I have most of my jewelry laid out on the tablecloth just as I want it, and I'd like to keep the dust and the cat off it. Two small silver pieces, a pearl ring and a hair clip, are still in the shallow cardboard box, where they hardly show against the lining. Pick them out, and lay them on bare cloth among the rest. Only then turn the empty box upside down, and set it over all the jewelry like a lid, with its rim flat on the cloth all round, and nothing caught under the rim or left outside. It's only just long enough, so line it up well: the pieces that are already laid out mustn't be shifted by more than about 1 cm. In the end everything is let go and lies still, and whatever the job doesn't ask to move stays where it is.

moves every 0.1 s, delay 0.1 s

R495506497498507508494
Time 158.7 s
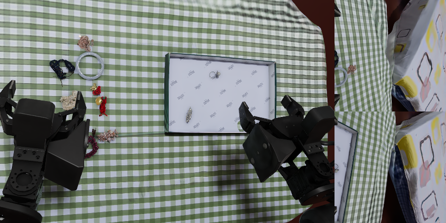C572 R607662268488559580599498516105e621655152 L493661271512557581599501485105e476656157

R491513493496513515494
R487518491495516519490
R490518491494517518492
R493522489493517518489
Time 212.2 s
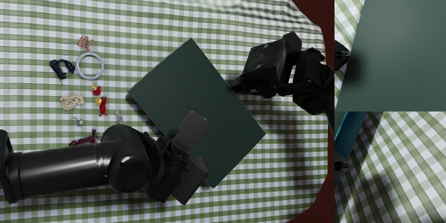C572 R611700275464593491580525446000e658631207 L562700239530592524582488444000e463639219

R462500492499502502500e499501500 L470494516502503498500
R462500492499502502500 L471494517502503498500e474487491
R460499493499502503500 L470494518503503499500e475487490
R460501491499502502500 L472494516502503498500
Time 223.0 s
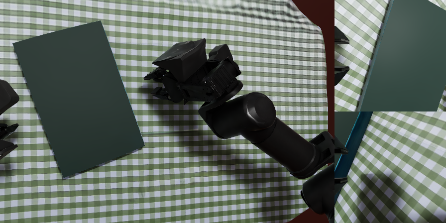C572 R554696274461592504555527421042e639642215 L470696252539591514557488419041e420594185

R512472492501500500540 L496471493500500500540
R507485495500500500540 L499485497501500500540
R503495499500500500528 L499495500501500500528
R501500500500501500514 L500499500500500500515
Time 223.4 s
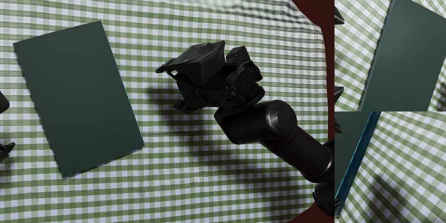C572 R558687271461592504555527421101e645639213 L469687249539591514557488419100e419587180

hold
hold
hold
hold
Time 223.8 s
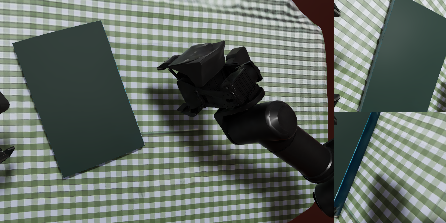C572 R558687271461592504555527421105e645639213 L469687249539591514557488419104e419587180

hold
hold
hold
hold
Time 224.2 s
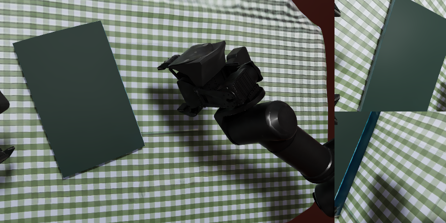C572 R558687271461592505554527421105e645639213 L469687249539591514557488419104e419587180

hold
hold
hold
hold
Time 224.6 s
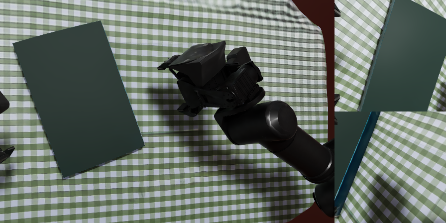C572 R558687271461592505554527421105e645639213 L469687249539591514557488419104e419587180

hold
hold
hold
hold
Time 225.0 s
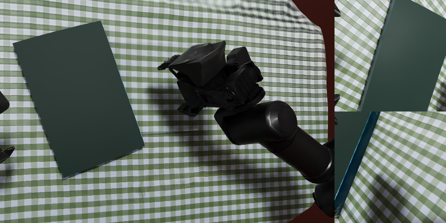C572 R558687271461592505554527421105e645639213 L469687249539591514557488419104e419587180

done
